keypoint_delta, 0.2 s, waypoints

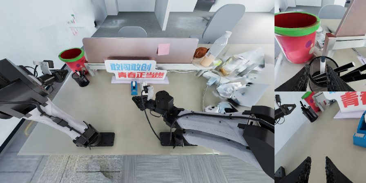R -12 446 265, -81 28 52, 57 59 57, 26. L -489 393 446, 24 27 93, 97 -7 -22, 29. Camera 567, 0 81 58, 100 0 0

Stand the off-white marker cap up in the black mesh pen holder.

R500500500497498497503503503 L505486495513494495506495502
